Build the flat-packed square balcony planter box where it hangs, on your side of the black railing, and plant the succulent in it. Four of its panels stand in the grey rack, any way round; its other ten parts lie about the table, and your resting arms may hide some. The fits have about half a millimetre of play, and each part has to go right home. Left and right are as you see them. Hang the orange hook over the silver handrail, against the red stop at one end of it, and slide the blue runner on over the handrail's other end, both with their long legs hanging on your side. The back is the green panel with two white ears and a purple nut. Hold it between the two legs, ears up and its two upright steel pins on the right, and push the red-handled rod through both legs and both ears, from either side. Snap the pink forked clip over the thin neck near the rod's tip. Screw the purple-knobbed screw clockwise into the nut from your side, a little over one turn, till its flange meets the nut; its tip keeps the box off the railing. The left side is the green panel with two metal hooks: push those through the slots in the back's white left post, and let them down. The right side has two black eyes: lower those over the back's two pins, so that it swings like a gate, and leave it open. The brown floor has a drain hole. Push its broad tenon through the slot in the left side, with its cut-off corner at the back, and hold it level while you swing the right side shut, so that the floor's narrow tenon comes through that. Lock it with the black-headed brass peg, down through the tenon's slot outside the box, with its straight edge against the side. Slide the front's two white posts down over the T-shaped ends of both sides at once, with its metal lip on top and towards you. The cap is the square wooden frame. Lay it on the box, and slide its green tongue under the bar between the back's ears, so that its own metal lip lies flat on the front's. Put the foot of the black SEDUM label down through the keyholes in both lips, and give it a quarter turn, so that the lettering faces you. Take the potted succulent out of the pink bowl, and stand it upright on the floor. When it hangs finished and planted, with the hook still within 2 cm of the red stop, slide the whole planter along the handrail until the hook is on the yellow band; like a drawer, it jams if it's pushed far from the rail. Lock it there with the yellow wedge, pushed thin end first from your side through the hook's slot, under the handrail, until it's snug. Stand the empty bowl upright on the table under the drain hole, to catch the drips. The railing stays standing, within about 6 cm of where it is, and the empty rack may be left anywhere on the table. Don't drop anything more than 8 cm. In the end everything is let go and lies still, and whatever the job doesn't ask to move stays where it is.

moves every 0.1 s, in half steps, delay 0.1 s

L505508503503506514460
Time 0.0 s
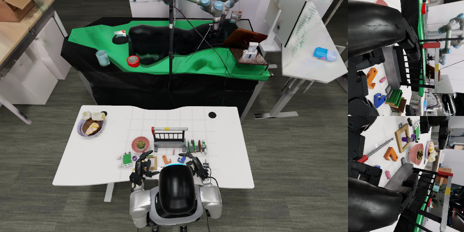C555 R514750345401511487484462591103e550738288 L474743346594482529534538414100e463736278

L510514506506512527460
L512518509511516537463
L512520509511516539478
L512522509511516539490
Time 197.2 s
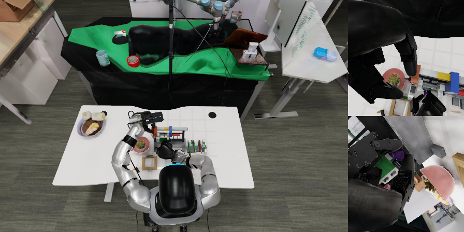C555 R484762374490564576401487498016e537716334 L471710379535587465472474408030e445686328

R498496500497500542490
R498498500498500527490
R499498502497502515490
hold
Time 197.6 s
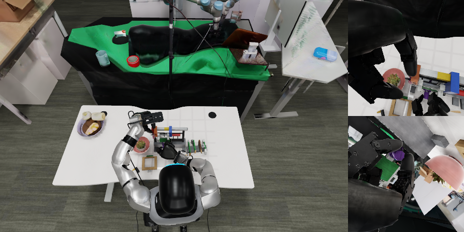C555 R485761374479562575404471497016e537720331 L471710379535587465472474408030e445686328

hold
hold
R500498500499500502521
R500498500500500500521
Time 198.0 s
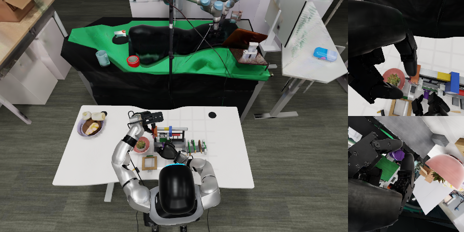C555 R485761374479563575405470498016e537720331 L471710379535587465472474408030e445686328

R498498499500500500517
R500498500500502500511
R500498500500500500508
R500498500500500500507
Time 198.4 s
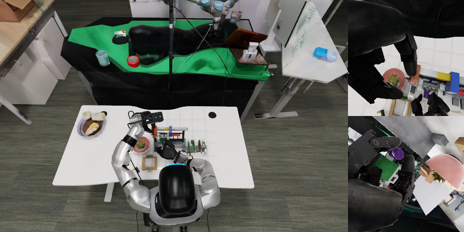C555 R484761373478563575405469498024e537720331 L471710379535587465472474408030e445686328

R500500502500500500506
R500500502500500500506
R501498504501500485505
R500496500501500471505
R500496498501500461505
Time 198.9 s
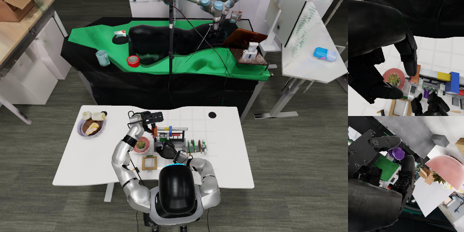C555 R484761374482564575404474500025e537719332 L471710379535587465472474408030e445686328

R498502492501500459505
R501504494501500459505
R503506497503500458505
R501504498503500458505
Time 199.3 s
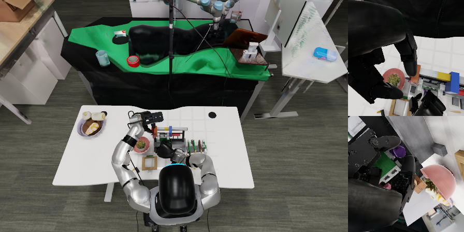C555 R484761374501566575400501500025e536712336 L471710379535587465472474408030e445686328

R501504498500502457505
R501504496498500457505
R503506497500500457505
R506504499500502457505
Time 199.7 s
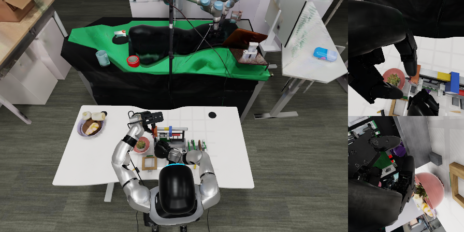C555 R484761374516565575403523501025e532708338 L471710379535587465472474408030e445686328

R506504501500502457505
R509502504501504459505
R510502506501504459505
R512502506500506457505
